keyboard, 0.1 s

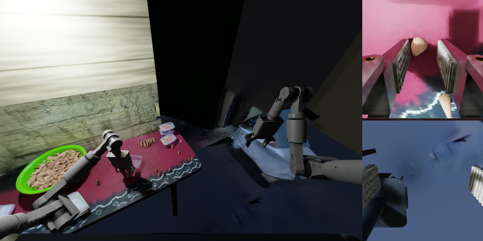R 416 530 459, 1 100 3, 100 -1 0, 81. L -312 701 385, 0 100 0, 100 0 -8, 28. Base. Camera 728, 0 61 79, 100 0 0

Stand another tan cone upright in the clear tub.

L> f1 x20
